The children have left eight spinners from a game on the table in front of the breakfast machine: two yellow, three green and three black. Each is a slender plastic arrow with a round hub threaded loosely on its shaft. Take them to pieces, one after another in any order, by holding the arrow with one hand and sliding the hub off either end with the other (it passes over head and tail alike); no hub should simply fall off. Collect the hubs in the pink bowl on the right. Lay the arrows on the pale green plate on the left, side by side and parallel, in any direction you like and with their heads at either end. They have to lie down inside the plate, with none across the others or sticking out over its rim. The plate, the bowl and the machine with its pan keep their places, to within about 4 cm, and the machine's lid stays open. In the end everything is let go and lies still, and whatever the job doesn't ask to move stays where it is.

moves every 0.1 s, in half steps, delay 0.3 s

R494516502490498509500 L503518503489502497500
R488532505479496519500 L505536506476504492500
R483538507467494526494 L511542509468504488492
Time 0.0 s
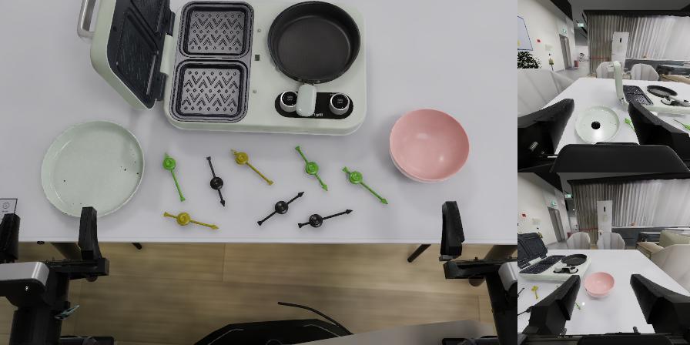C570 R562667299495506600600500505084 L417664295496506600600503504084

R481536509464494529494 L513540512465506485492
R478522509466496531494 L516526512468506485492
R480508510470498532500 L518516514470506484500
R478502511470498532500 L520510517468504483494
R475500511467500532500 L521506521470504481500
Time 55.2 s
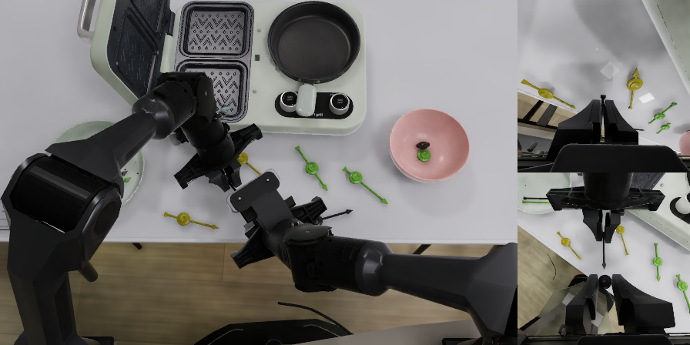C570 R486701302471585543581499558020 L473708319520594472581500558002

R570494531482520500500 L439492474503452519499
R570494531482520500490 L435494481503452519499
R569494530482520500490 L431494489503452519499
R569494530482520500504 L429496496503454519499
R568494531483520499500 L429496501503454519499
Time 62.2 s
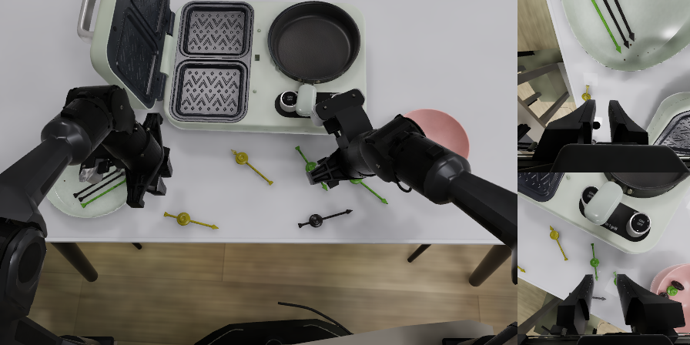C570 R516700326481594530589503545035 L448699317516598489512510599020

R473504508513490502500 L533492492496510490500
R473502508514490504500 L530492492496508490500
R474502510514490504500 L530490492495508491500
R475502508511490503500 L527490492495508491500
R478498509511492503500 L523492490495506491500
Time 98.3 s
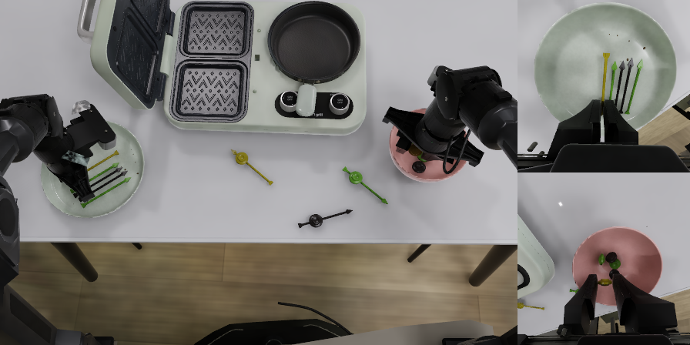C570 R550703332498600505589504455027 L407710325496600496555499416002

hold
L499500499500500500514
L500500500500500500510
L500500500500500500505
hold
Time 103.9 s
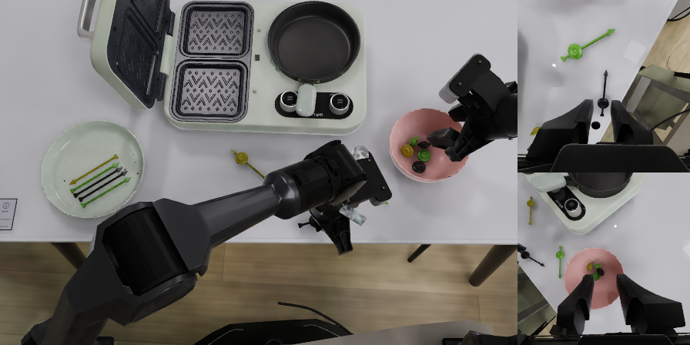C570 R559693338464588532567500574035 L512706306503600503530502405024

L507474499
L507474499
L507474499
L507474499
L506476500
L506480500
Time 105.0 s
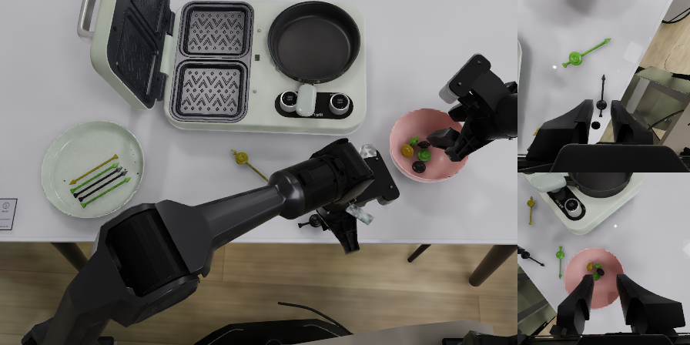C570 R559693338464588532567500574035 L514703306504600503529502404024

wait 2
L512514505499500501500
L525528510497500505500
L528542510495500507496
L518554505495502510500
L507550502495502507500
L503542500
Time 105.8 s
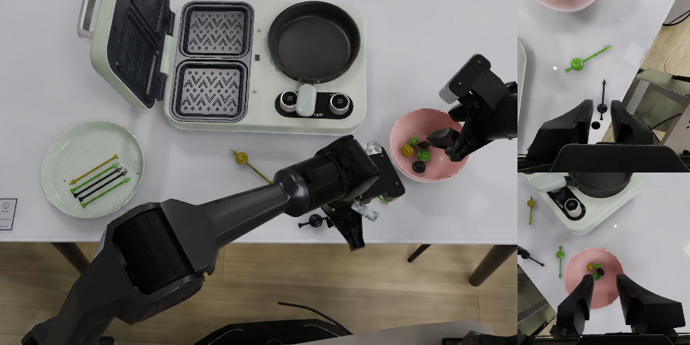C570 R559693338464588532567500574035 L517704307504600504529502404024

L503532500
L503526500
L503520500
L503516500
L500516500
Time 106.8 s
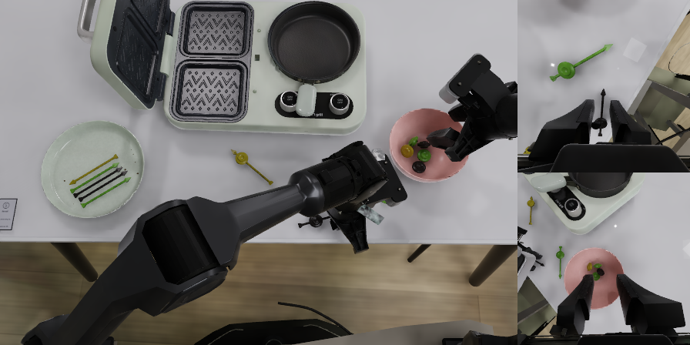C570 R559693338464588532567500574035 L518712307500600501529501404021

hold
hold
L500500500500498500479
L500500500500498500479
L500500500500500500493
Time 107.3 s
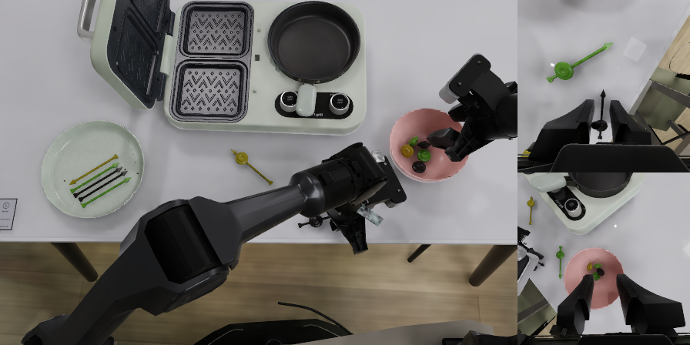C570 R559693338464588532567500574035 L518713307500600501529501404021

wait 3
L497486500500494500499
L493472501499488499499
L484466503495472497499
L478462506493460495499
L470466508492452494499
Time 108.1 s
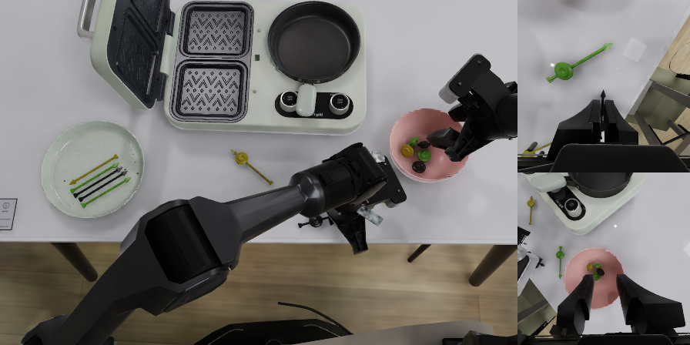C570 R559693338464588532567500574035 L518713307500600501529501404002

L464472508492450494499
L464478508490448495499
L468480509492448494499
L470482511492448494499
L470484511492448494499
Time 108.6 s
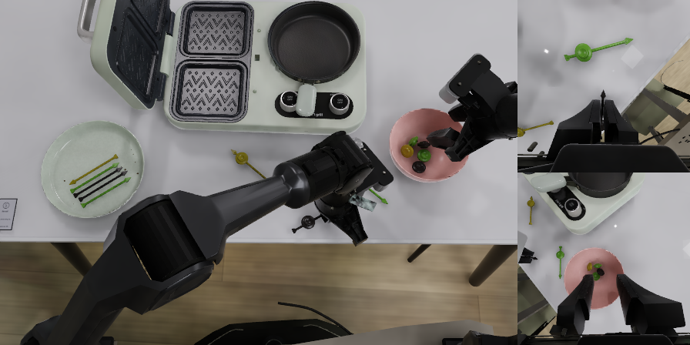C570 R559693338464588532567500574035 L512709307502600496555496417002

R475502490 L470486511492448494499
R452504479 L470488511490448495499
R432506472 L470488511489448494499
R427508472 L468488509488448495499
R427508472 L468488509488448495499
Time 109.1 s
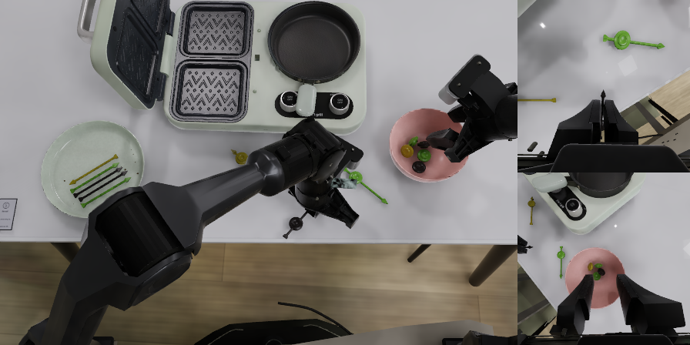C570 R558693337464588531567501574035 L506708309506600493578491438002

R428508470 L468488509489448497499
R429508472 L470490508487448498499
R429508475504502499500 L468492507487448498499
R429510475 L468492507485450498499
R429510475 L468492507485450498499
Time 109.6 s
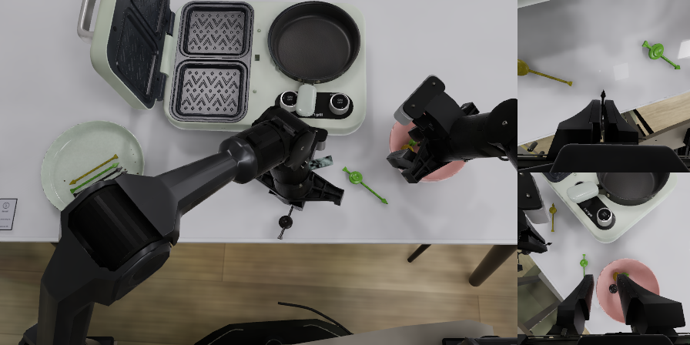C570 R540693328463588530566503575035 L499706311511599489595487472002

R428508476506502498500 L468492507485450498499
R429506477506502498500 L467492505484448500499
R428506479506502498500 L467494505484448500499
R426506480509502498500 L467494505482448500499
R426506483509500498500 L469494504482450500499
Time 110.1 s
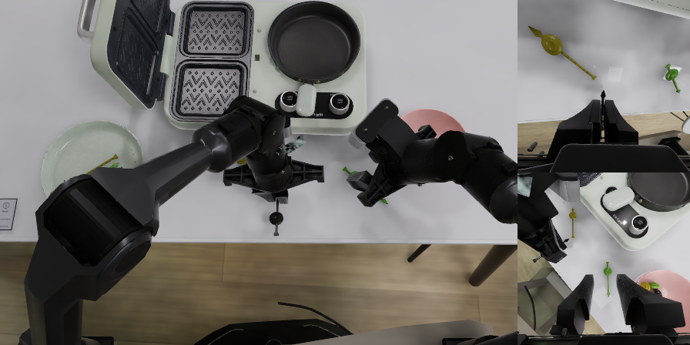C570 R524695320463588528566504575035 L492706313515598485599486505002

R424506484510500499500 L469494504480450502499
R422506484510500499500 L467494502480450502499
R417504488511498501500 L467494499477450501499
R438498502513498502500 L476496494482464500499
R440496505514496504500 L479496492483468502499
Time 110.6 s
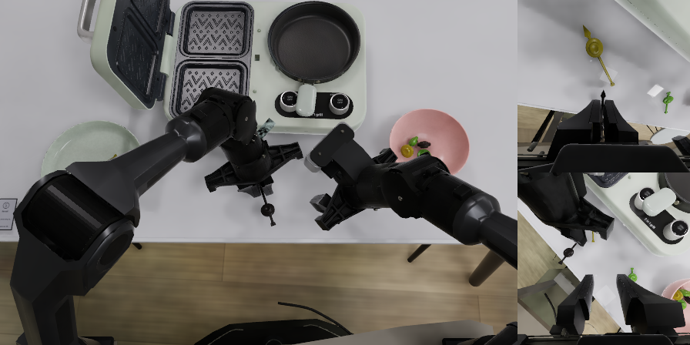C570 R510697311465590527568504574035 L485705316520597483592488538002

R439494503514494504500 L481496490481470503499
R436494503512494505500 L479496492481470503499
R447494507512494505500 L485496489483478502499
R454494509512494505500 L487496488484480500499
R456494507512492505500 L488496487484482500499
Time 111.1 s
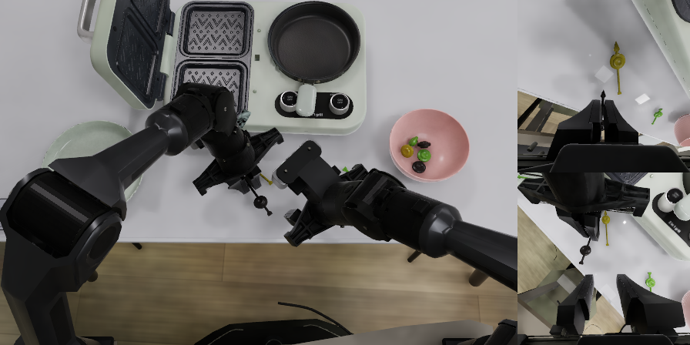C570 R500698307468590528569503572035 L481704317522596482581492559002

R456492507512492505500 L488496487484482500499
R458492507512492505500 L490496485484484500499
R461492508512492505500 L490496485484486500499
R464492508512492505500 L491496484484486500499
R464492508511490503500 L492498485484486500499
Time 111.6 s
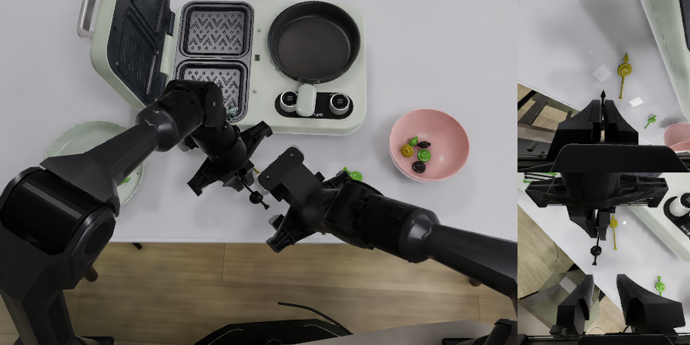C570 R496698305468590529570502571035 L479704318524595482575494566002

R464492508511490503500 L492498485484486500499
R471492510511490503500 L494498484484490500499
R475492511511490503500 L495498483487494501499
R479492513511490503500 L498498483487496501499
R479492513511490503500 L498498483487496501499
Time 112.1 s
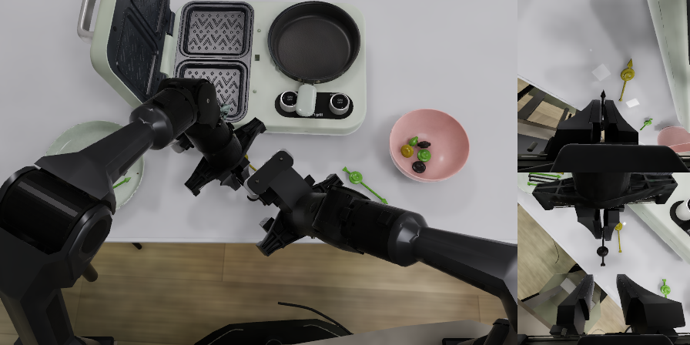C570 R493698304468590529570502572035 L477704318525595481570496571002

R481492512511490503500 L500498482489496499499
R481492512511490503500 L500498484489496499499
R482492510510492505500 L499500487492496499499
R484492509507494505500 L499500490493498501499
R488494505504498504500 L500502494
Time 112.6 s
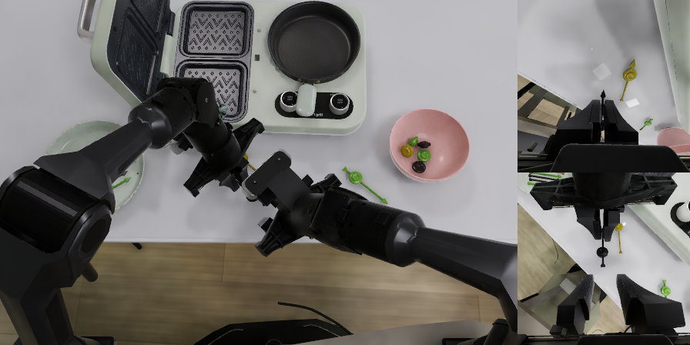C570 R492698304468590530569500572035 L477704318525595479569498572002

R494498502
hold
hold
hold
hold
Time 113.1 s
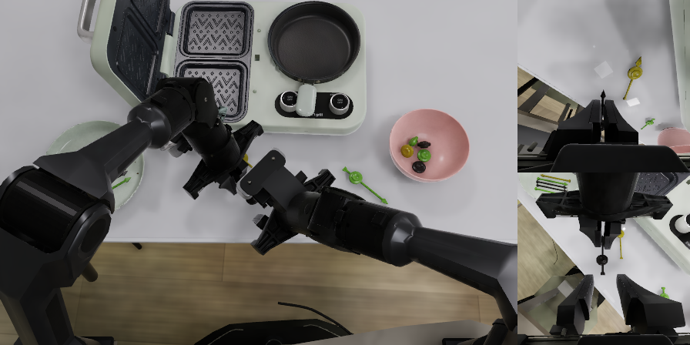C570 R490697306465588532567499574035 L477703316525594476568500573002

R482510510
R466520522
R468516521
R470512521
R472508522
R478504517
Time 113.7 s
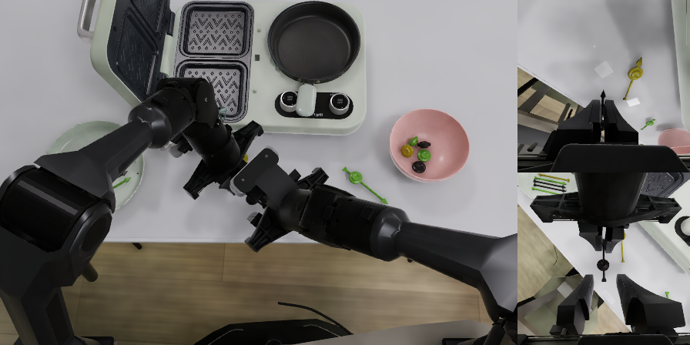C570 R486700308466588532567499574035 L477704316525594476568501573002

R487500512
R492496509
R494492508
R497490505
R500490506
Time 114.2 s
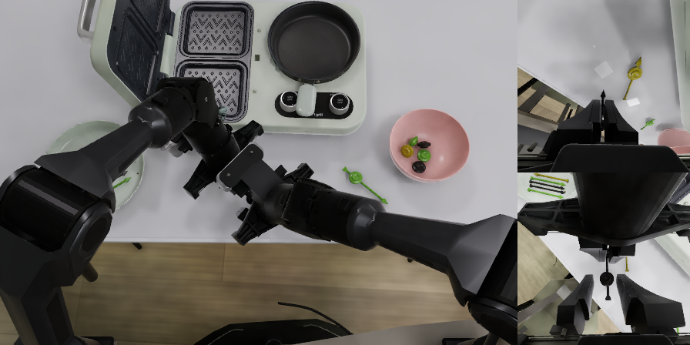C570 R483703310466589532567499574035 L477703316525594476568500573002

R500490506
R500490506
R498492504500500503477
R500494503500500503477
R500494500501500501488
R497494497501500501493
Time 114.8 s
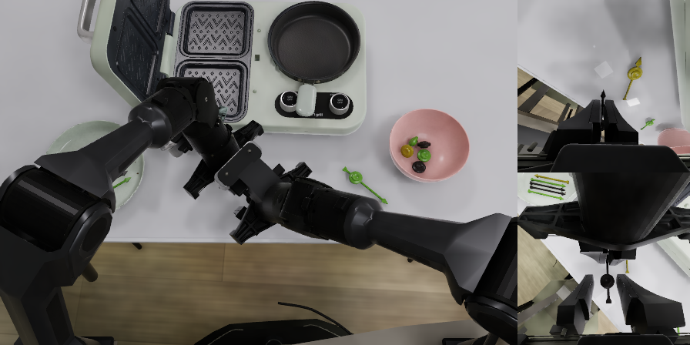C570 R482703310466588532567499574030 L477703316525594476568501573002

R499494499500500500493
R499496499500500500493
R503496497 L497500505
R506496495 L494502508
R510494491 L491506511
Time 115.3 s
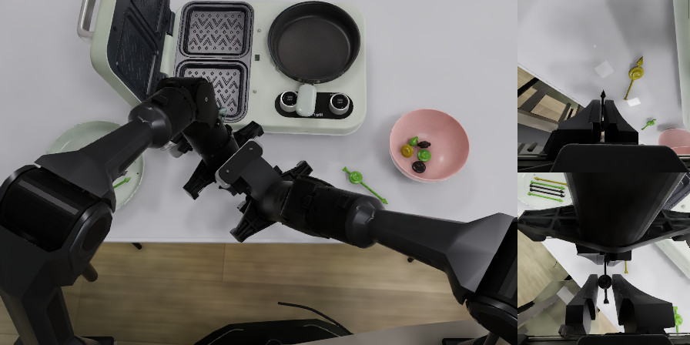C570 R482702311465588532567499574020 L477703316525594475568501573002

R515492487 L485508516
R517492483 L482510519
R517494483 L482512519
R515496484 L483512517
R514498485 L483512517
R515498484 L482512519
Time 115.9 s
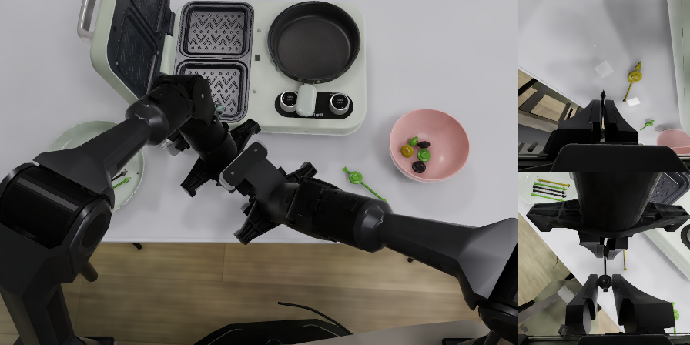C570 R484700309465588532567500574020 L475704317525594475568501573002

R515500484 L483510517
R512502487 L486508515
R509506492 L491506511
R512512495 L494504505
R512514495498500494490 L494502505
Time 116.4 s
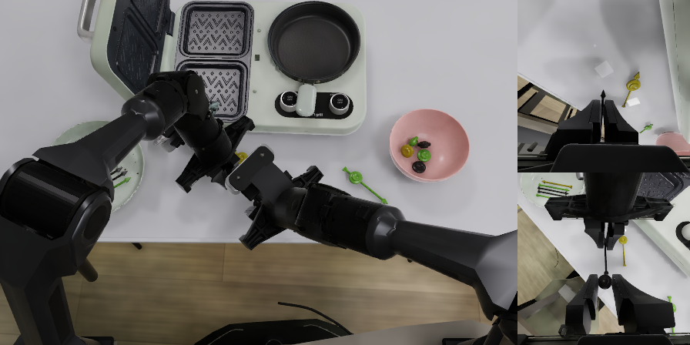C570 R485698308464587533567500574020 L473705319525593475568501574002

R512514495498500494490 L494502505
R509512498498500494504 L496502504
R507508499 L497502503
R504506499499500499490
R503504500
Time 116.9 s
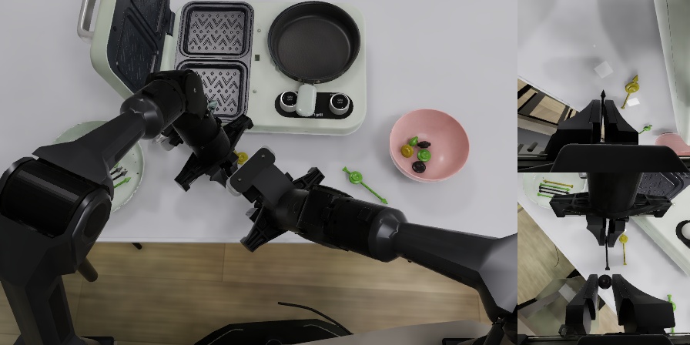C570 R486699307464588532567500574020 L473706320526594476568501574002

R500504500500500500504
hold
R497502500500500500490
R523500511494508500490 L480500480500486506499
R548498521487516498504 L460500458498474513499
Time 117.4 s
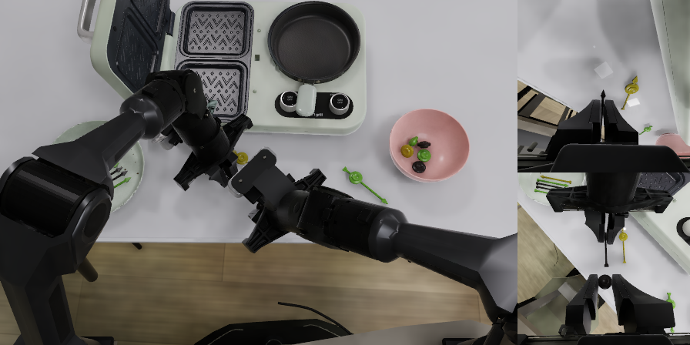C570 R487699307465588532567500574020 L473706320525594476568501573002

R569496530483520496500 L442498444495462518499
R578490527480524496490 L435494445496458520499
R576490526483524496490 L426494456497456521499
R578490524482524495504 L421494466497456521499
R578492524482524495500 L415496479499456520499
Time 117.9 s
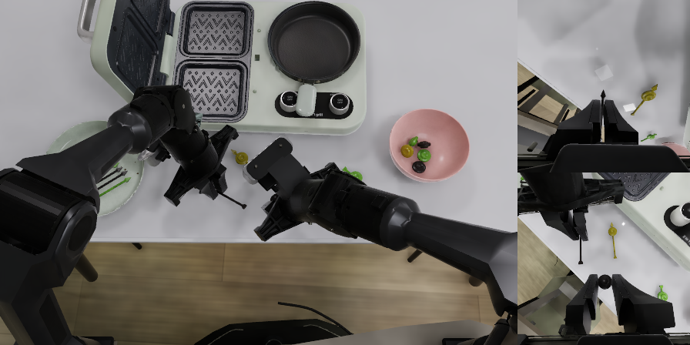C570 R494699310469590529573503569020 L466706314522595477558506581002

R577492523480524496490 L413496492499456520499
R574488526483524496490 L411496502499456520499
R572486527483524496504 L410498507499456520499
R574486526483526496500 L409498509499458520499
R572486524483526496490 L409500509499458520499
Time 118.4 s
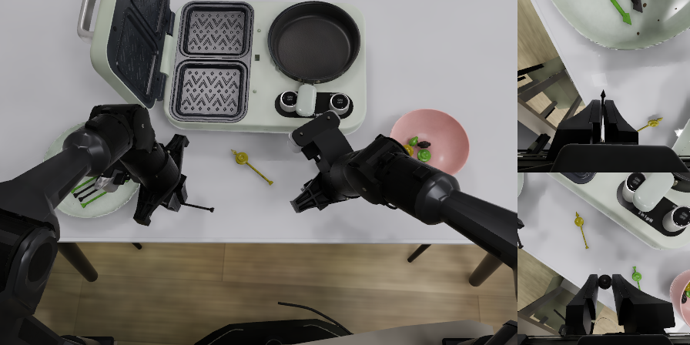C570 R512698317478595523585507553020 L449704310514598484527512596002

R574488520483526496490 L410498510499458520499
R575490519483524493504 L410498510499456520499
R576494513483524493500 L411498512500458518499
R577496512483524493500 L411496517502458517499
R579502508481526493490 L415494527503458516499
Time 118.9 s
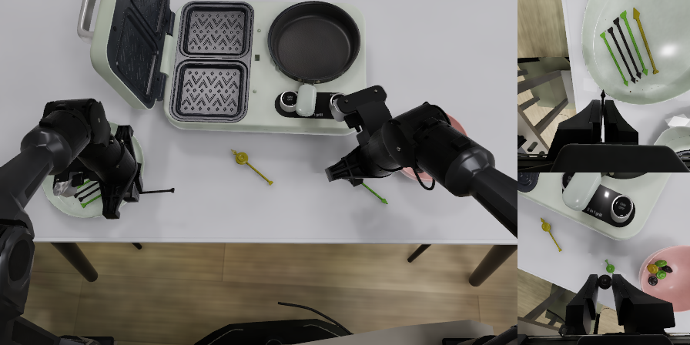C570 R525696323485597519592507538020 L433703314508599488499512599002

R580504506481526493490 L416494535505458517499
R581508503481526490504 L421500541503458519499
R575508500482522492500 L430508541500460516499
R555508496485518492490 L449510530499472511499
R543518494486514494490 L462522520499478511499
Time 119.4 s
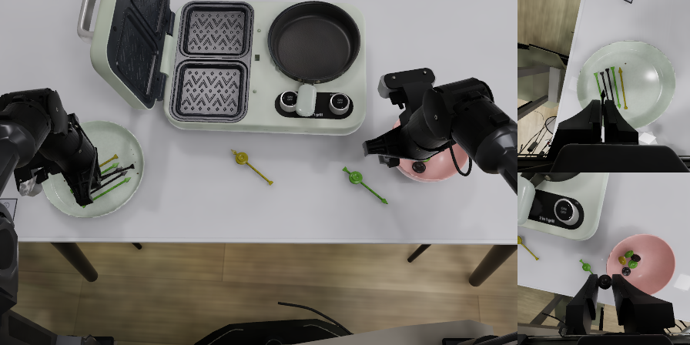C570 R541695328492599514598505520020 L416701320501600494468506595002

R533528492488512495504 L471530512499482508499
R530532492488510495500 L474534513501482510499
R526530493489510497500 L475530514502484509499
R518522490490508498490 L482520510501490507499
R511522488492504499490 L487518506501496504499
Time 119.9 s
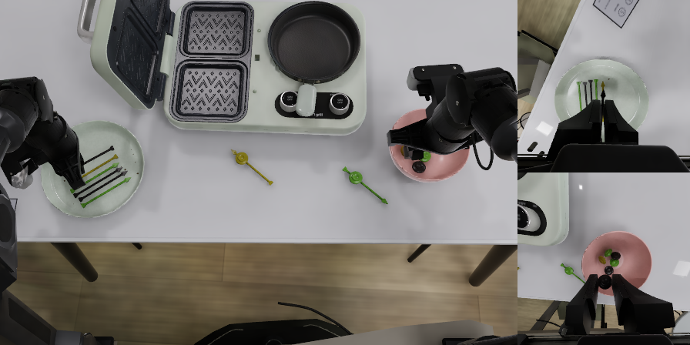C570 R551697330498600510600502508020 L408704326496600495449502586002

R506522486493502498504 L490516504
R504526486493502498500 L491518502
R504526486493502498490 L492520499
R504526486492502499490 L493522498
R504522486492502499504 L493520495
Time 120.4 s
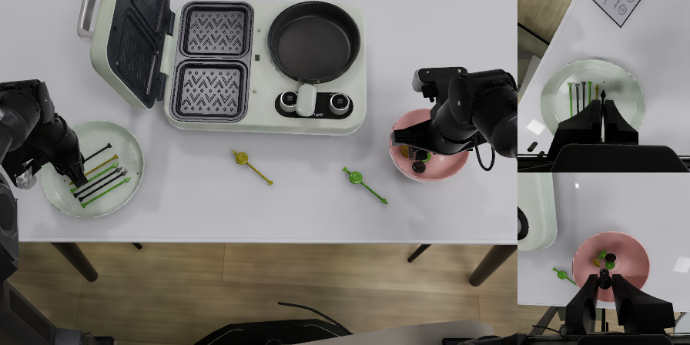C570 R553701330499600509600501506020 L406707328494600496445500584002

R504516486493502501500 L495516494
R504512486494502500490 L495512494
R504510486494502500514 L495510494
R502508485492502499513 L495510494
R502506485492502499508 L495510494
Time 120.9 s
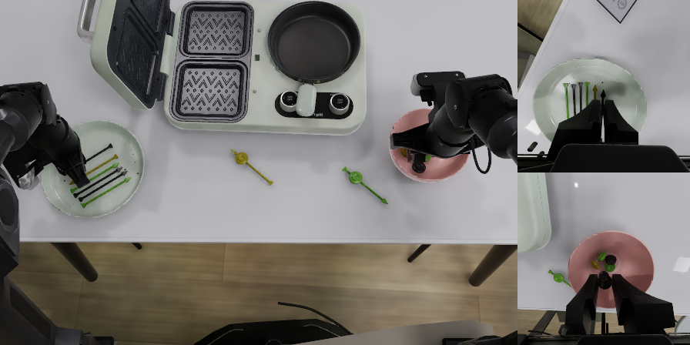C570 R553703330499600509600501506020 L406709328494600496445500584002

R502506485492502499500 L495506494
R502506487493502501500 L497504497
R502504490
R502504490 L500500500499500501514
R499502493 L500500500499500501510
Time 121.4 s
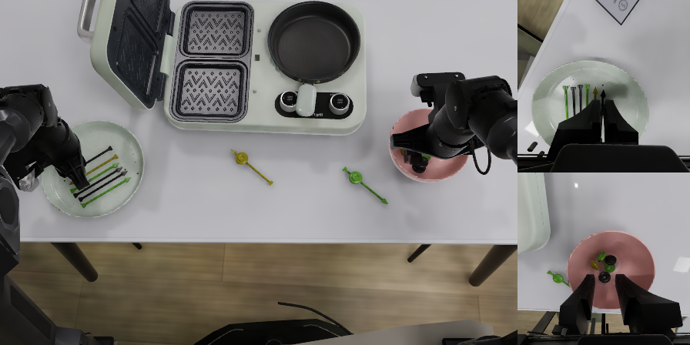C570 R554704330499600509600501506031 L406710327493600495445500584002

R499502496 L500500500500500500505
hold
hold
hold
hold
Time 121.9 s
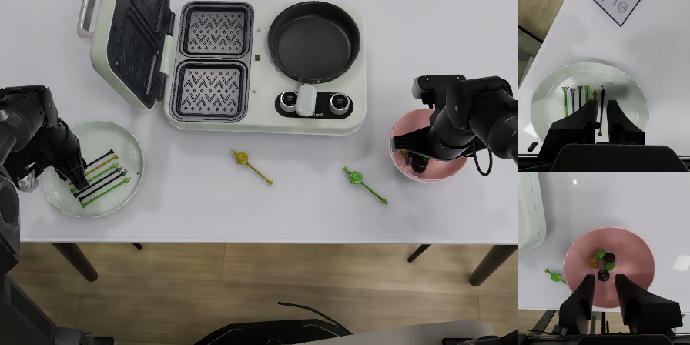C570 R554704329499600507600501505031 L405710327493600495445500583012

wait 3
R499478499 L504474496500506500500
R496456498 L509448492500512500500
R489448499500510503500 L528446475501522499500
R480446504499520508500 L546452462501530499500
R469458504498532513500 L564474454501534499500
R463466501496538514500 L572490452500536497500
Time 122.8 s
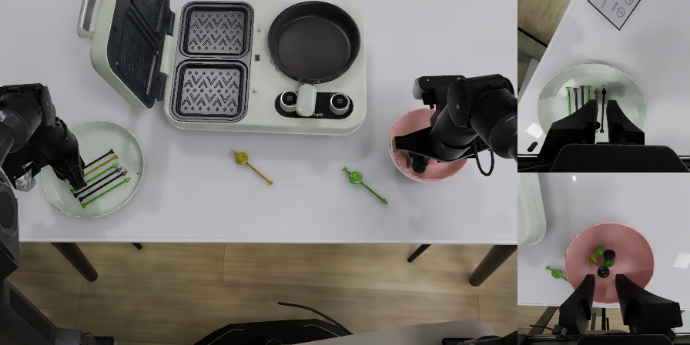C570 R554702328499600504600501505031 L406707327492600496448500585012

R460474500496540514500 L579496465500536497500
R457480500495540512500 L581498479503536497500
R456484502494540514500 L585498494504536499500
R455486500494540514500 L586498501504536499500
R455490500491540514500 L586498507504536499505
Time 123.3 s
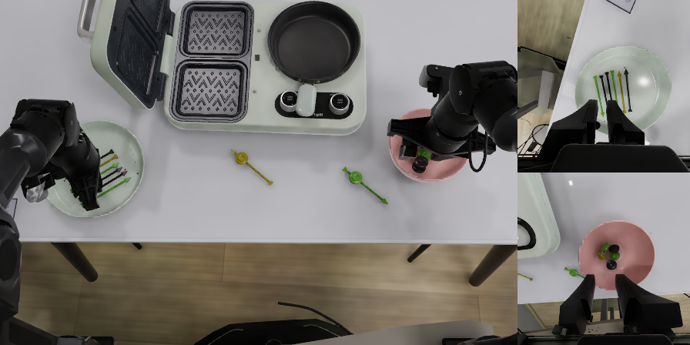C570 R548696328492600501598508480031 L420702318492600498473500596012

R455492497489538515500 L584498511507536499505
R455494497488538513500 L586496515507536499505
R455494497488540513500 L584498516506536500500
R455492497488540513500 L584500516504536502500
R455492497487540512500 L583502515505536503500
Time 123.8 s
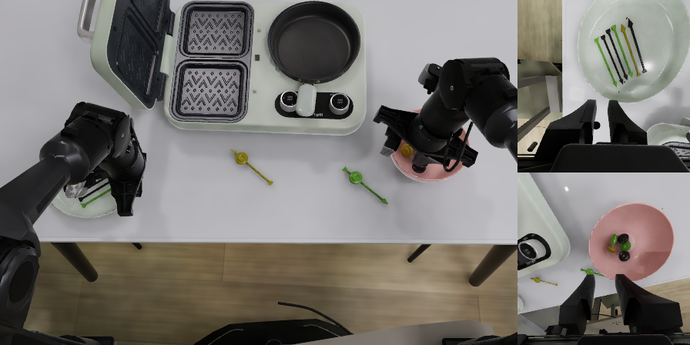C570 R542696327485599498589512457031 L436702317493600502496498600016

R453492496487538512505 L583502512505538503500
R452492494485538513505 L583500512504538504500
R452492494484538512500 L581498513504538504506
R454492493482538513500 L580498512504538504506
R452492491482538513500 L580498509504536504505
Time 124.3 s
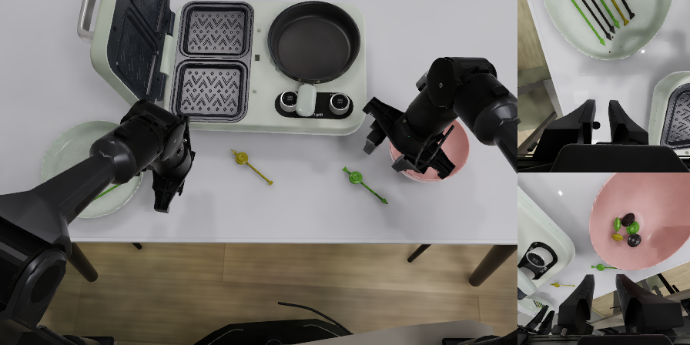C570 R534696326478597494574513434034 L454702320494600507521494598018

R453492489481538512500 L580496509502536506500
R464492492487528509500 L555496508502526506500
R466492492488524508500 L546494507504524504500
R468492491488522508500 L544494507504522504500
R468492491488522508500 L546492510504522504500
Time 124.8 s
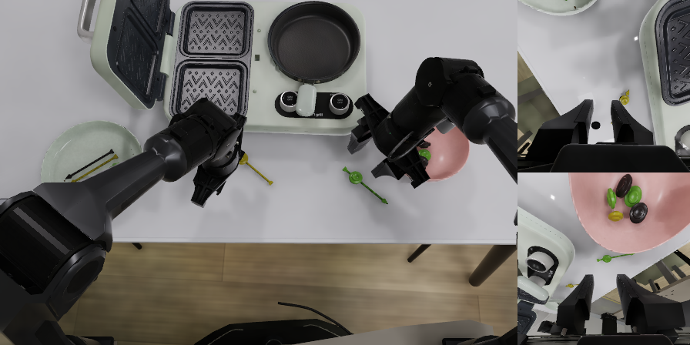C570 R527696325470595490552507415035 L473702322495599511547493588025

R472492493491516508500 L534492508503518503500
R475492493491514508500 L527492506503516503500
R475494493490514506500 L524492506503514503500
R476494492491514505500 L524490506504512502500
R476492492491512505500 L522490507504512502500
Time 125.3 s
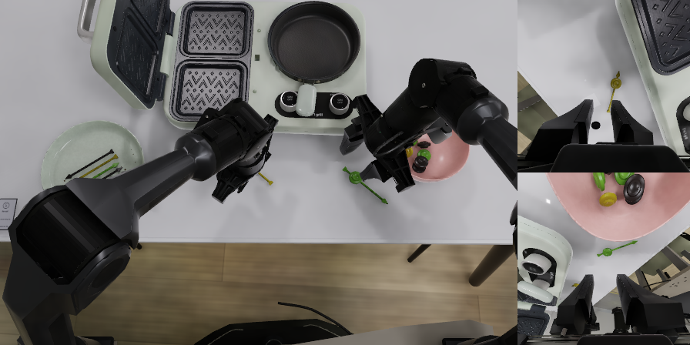C570 R524696324467594489542504410035 L480703322495599512556493582025

R478492493493510507500 L519488507504510502500
R478492493493510507500 L519488507504510502500
R478492493493510507500 L518488505504510502500
R481492493494510505500 L515488505504510502500
R483492493496508504500 L508488506504506502500
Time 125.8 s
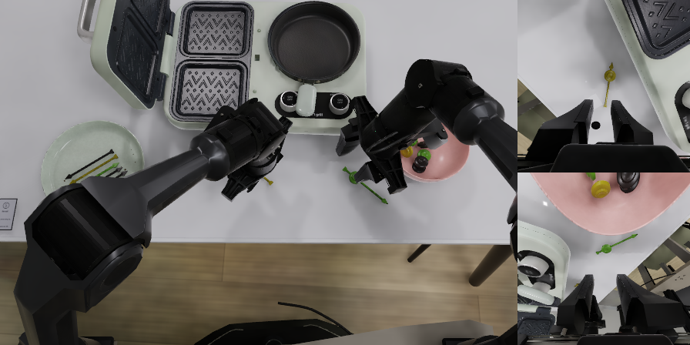C570 R522696323466593487536501407035 L484703323495599513562493578025

R485492495497504505500 L504488507
R485492495497502505500 L502488506
R488492495 L502488506
R490494495 L502486506
R493494495 L501486504
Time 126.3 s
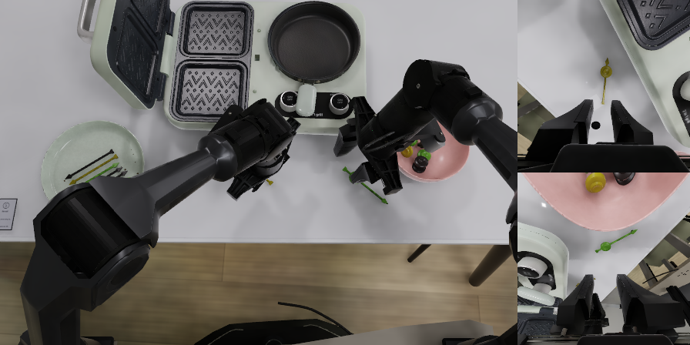C570 R520696323464592487532499405035 L486703323494599513564494576025

R496496498 L501488504
R499496499 L500492503
L501492501
L501492501
L501494501
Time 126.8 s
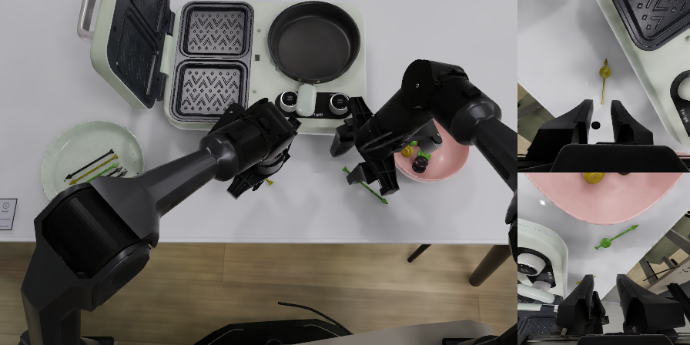C570 R519696322463592486532498405035 L487703323494599514565494576025

L501494501
hold
hold
hold
hold
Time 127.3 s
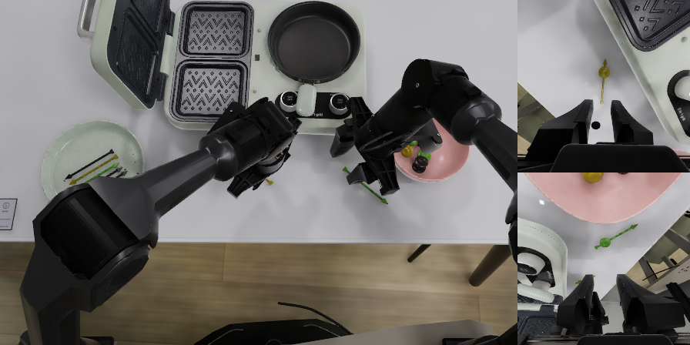C570 R519695322462592486532498405035 L487702323494599515565493575025

hold
L501526501
L503550503500502500500
L505562503500502500496
L504568502
L503554500
L500542500
L500528500
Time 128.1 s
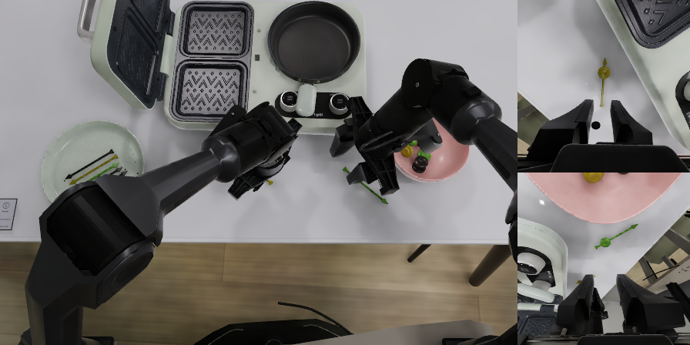C570 R519695322462592486532498405035 L487706324494599515566493575023

L500522497
L500518497
L499518499
L499516499
L499518499
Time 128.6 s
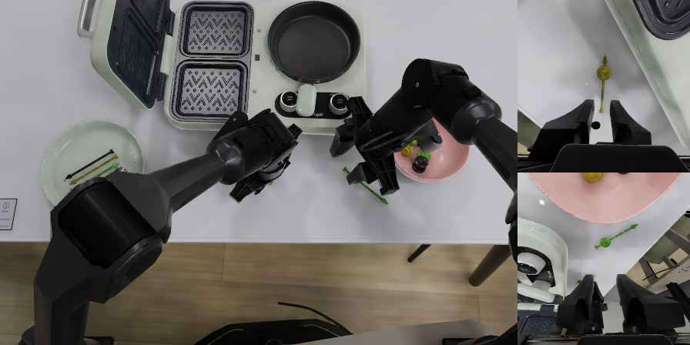C570 R519695322462592486532498405035 L487710324494599515566493574022

L499514499
L499508499
hold
hold
L500500500500500500479
